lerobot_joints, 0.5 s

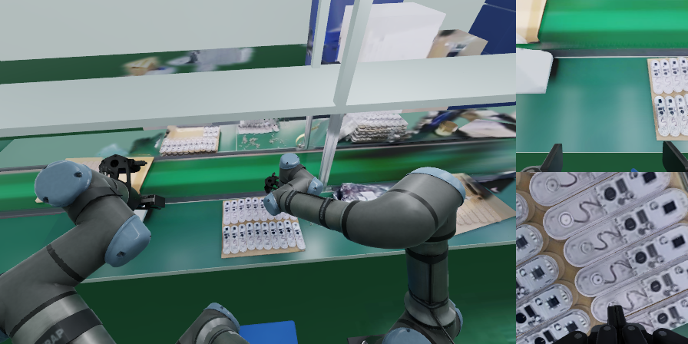R joints -58 -118 -98 -55 90 -33, 595 -95 50, 0 0 -100, 90 -44 0, 3. L joints -44 -53 -110 -85 71 41, 373 370 428, 49 3 -87, 1 -100 -2, 88. Camera -58 62 966, 71 -4 -71, -8 -100 -3
{"right_j1.pos": -58.2, "right_j2.pos": -117.7, "right_j3.pos": -97.7, "right_j4.pos": -54.8, "right_j5.pos": 90.2, "right_j6.pos": -32.8, "right_grip.pos": 4, "left_j1.pos": -44.3, "left_j2.pos": -53.0, "left_j3.pos": -109.8, "left_j4.pos": -84.9, "left_j5.pos": 71.0, "left_j6.pos": 41.3, "left_grip.pos": 100}

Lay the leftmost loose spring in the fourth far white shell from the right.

{"right_j1.pos": -54.3, "right_j2.pos": -124.0, "right_j3.pos": -91.8, "right_j4.pos": -54.2, "right_j5.pos": 90.3, "right_j6.pos": -28.9, "right_grip.pos": 0, "left_j1.pos": -44.3, "left_j2.pos": -53.0, "left_j3.pos": -109.8, "left_j4.pos": -84.9, "left_j5.pos": 71.0, "left_j6.pos": 41.3, "left_grip.pos": 100}
